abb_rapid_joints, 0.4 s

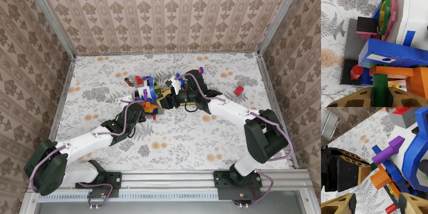R joints 32 92 60 -1 -41 2, 311 20 185, 18 89 -43, 85 -36 -39, 41. L joints -41 70 34 -3 -24 -46, 296 129 118, 79 -17 -59, 8 -93 37, 13. Camera -158 1 948, 49 3 -87, 0 -100 -3
T_ROB_R: MoveAbsJ [32.5,92.3,59.8,-1.2,-40.8,2.0], vmax, fine, tool0;
T_ROB_R: g_MoveTo 41.2;
T_ROB_L: MoveAbsJ [-41.3,70.1,33.6,-2.8,-24.2,-45.7], vmax, fine, tool0;
T_ROB_L: g_MoveTo 13.3;

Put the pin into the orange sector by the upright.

T_ROB_R: g_MoveTo 41.9;
T_ROB_L: MoveAbsJ [-40.7,70.7,33.9,-1.5,-24.3,-45.3], vmax, fine, tool0;
T_ROB_L: g_MoveTo 35.2;
